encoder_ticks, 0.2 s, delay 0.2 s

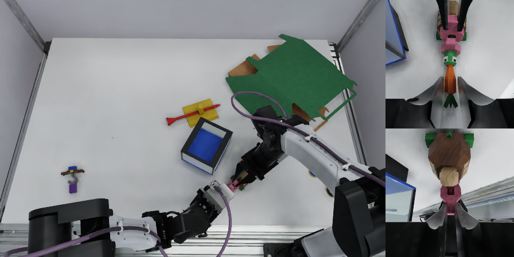R joints 20 95 59 -59 -20 70, 200 -141 74, -20 28 -94, -79 -61 -2, 11. L joints -78 106 34 43 -28 -12, 152 -81 30, 60 -67 -43, -75 -66 -1, 16. Camera 1 -7 860, 42 0 -91, 1 -100 0
2272,3127,2714,1379,1825,2847,11,1155,3251,2440,2533,1734,1909,16

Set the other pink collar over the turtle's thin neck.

2271,3132,2708,1396,1825,2845,0,1155,3251,2440,2533,1734,1909,0
